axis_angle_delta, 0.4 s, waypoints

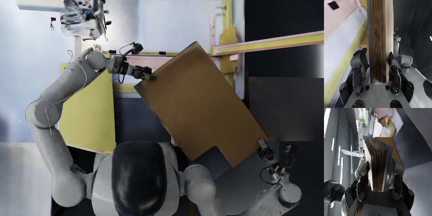R 149 -549 177, 87 39 -29, -22 -23 -95, 56. L 436 -62 173, -24 -94 -24, -29 -17 94, 55. Camera 270 -10 1417, 2 -8 -100, 0 -100 8

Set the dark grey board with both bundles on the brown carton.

right position: -3.1 -0.6 -1.9; rotation: 0.20 0.33 -0.92 2.2; gripper: 5.1
left position: -1.1 -2.2 -1.3; rotation: -0.18 0.02 -0.98 2.6; gripper: 4.9
